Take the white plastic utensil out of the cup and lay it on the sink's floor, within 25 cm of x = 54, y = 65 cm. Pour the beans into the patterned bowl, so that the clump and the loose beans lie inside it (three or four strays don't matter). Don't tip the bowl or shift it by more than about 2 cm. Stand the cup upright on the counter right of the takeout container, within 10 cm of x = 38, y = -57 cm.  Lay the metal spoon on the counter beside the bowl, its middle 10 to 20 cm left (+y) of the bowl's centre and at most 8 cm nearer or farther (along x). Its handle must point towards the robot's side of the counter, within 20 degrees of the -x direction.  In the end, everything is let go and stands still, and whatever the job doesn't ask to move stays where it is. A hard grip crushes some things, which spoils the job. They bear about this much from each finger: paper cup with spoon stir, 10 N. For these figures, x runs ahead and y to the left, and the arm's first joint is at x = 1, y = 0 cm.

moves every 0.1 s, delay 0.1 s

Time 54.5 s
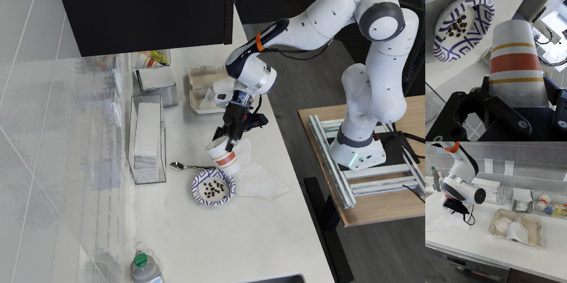C550 R506735438465533412554430452079e613630482

R509488546514500517500
R509489543514499516500
R510489545513500514500
R511490546512501513500
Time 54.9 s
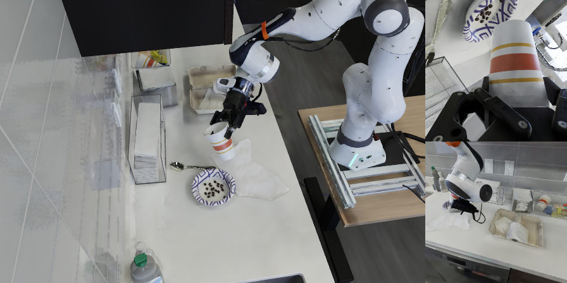C550 R504733451459538417561444444079e618629486

R512491546511501512500
R514493547510502510500
R515495548509502509500
R515496548509503507500
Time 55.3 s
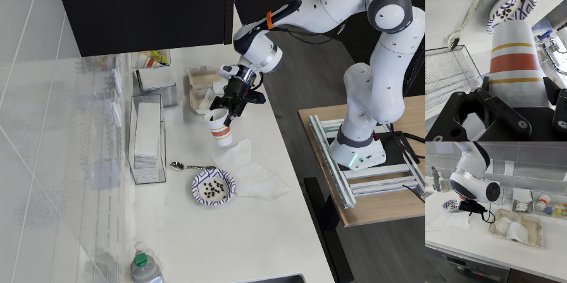C550 R504731465453541422563453438079e622628488

R515497534507502506500
R515497534506502505500
R515498536506502505500
R515499543506503504500
